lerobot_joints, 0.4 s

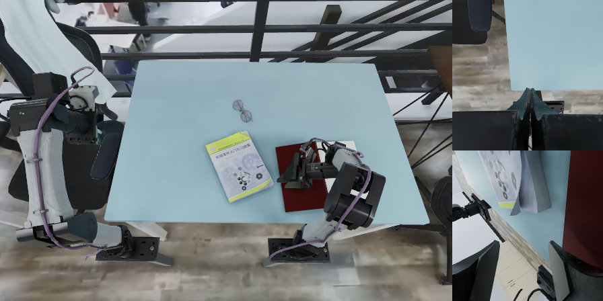R joints -22 99 53 -59 -53 -20, 229 -256 71, 16 79 -59, -8 -58 -81, 60. L joints 11 85 109 -88 6 10, 269 340 298, 44 -2 -90, -2 -100 2, 0. Camera -97 -36 957, 46 0 -89, 1 -100 1
{"right_j1.pos": -22.2, "right_j2.pos": 98.9, "right_j3.pos": 53.1, "right_j4.pos": -58.8, "right_j5.pos": -52.6, "right_j6.pos": -20.3, "right_grip.pos": 69, "left_j1.pos": 10.8, "left_j2.pos": 85.4, "left_j3.pos": 109.3, "left_j4.pos": -88.5, "left_j5.pos": 6.0, "left_j6.pos": 10.4, "left_grip.pos": 0}

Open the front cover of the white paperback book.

{"right_j1.pos": -23.7, "right_j2.pos": 97.2, "right_j3.pos": 53.5, "right_j4.pos": -50.6, "right_j5.pos": -50.5, "right_j6.pos": -22.2, "right_grip.pos": 69, "left_j1.pos": 10.8, "left_j2.pos": 85.1, "left_j3.pos": 109.3, "left_j4.pos": -88.2, "left_j5.pos": 5.6, "left_j6.pos": 10.1, "left_grip.pos": 0}
